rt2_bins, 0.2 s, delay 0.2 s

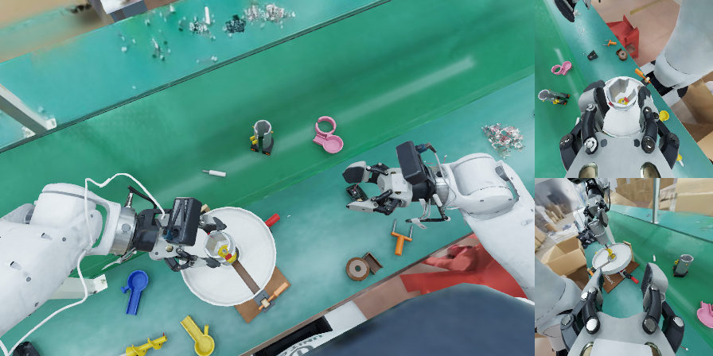R 313 -221 305, 43 90 -11, 87 -44 -24, 68. L 323 55 317, -45 -74 -50, -86 51 1, 52. Camera 216 4 910, 29 -14 -95, -44 -90 0

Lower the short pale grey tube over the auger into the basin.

0 129 126 126 120 115 115 110 128 128 127 128 128 128 230
